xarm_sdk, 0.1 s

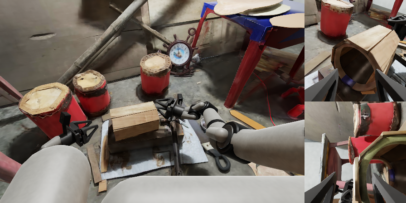R 589 31 263, 43 90 -3, -3 -2 -100, 50. L 456 325 276, 74 -65 -18, -61 -76 23, 52. Base. Camera 64 61 828, 70 0 -72, 0 -100 0
right.set_servo_cartesian([589.3, 31.5, 263.3, -91.9, 0.8, -25.3])
right.set_gripper_position(468)
left.set_servo_cartesian([456.1, 325.4, 276.1, 127.7, -73.1, 12.0])
left.set_gripper_position(488)
base.move(0.0, 0.0, 0.0)

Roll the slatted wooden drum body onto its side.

right.set_servo_cartesian([591.2, 4.3, 278.7, -91.6, 0.1, -31.0])
right.set_gripper_position(479)
left.set_servo_cartesian([450.6, 319.5, 262.6, 114.5, -74.5, 21.2])
left.set_gripper_position(487)
